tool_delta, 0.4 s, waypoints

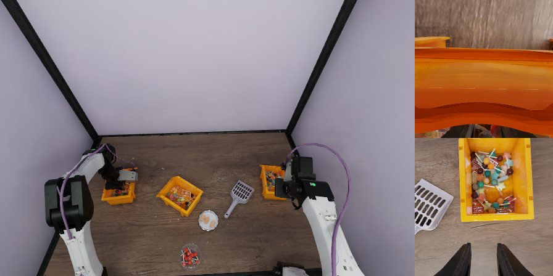R 302 695 360, 5 87 48, 99 0 -10, 21. L -392 851 444, 13 99 0, 17 -2 -99, 19. Camera 873, 1 75 66, 100 -1 0

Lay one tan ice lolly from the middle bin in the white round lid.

R500500499500500500500 L499502506497499499495
